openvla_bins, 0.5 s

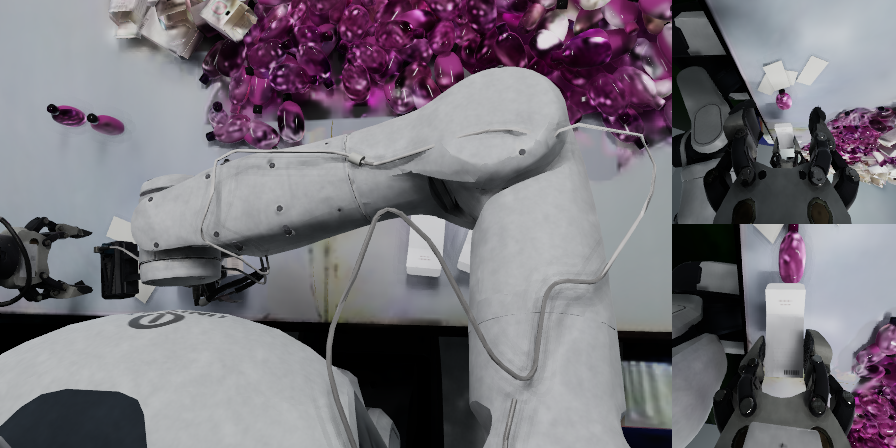R -172 50 828, -9 18 98, -11 -98 17, 51. L -361 52 850, 48 10 87, 1 -99 11, 68. Camera 854, -21 -11 -97

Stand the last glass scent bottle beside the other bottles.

149 125 116 117 114 106 100 143 128 130 128 127 128 145
